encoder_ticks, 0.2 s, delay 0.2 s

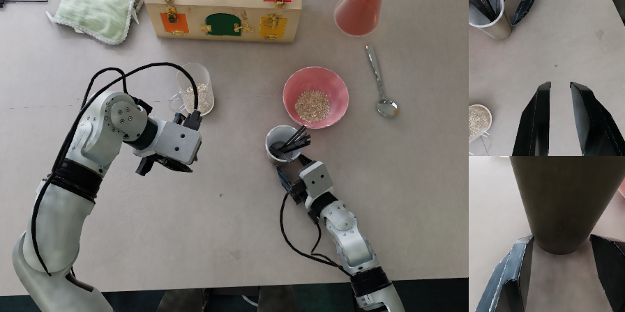R joints -19 -36 23 2 30 15 13, 345 -97 22, 75 54 -37, 58 -82 -3, 43. L joints -114 57 -105 30 -60 -2 -86, 304 87 189, -20 -54 -81, -94 34 1, 16. Camera 158 2 860, 23 2 -97, 4 -100 -1
1827,1643,2304,2066,2392,2218,2195,43,748,2694,851,2394,1364,2026,1067,16

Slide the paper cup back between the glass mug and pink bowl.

1697,1843,2347,2150,2343,2317,1954,44,748,2694,851,2394,1364,2026,1067,17
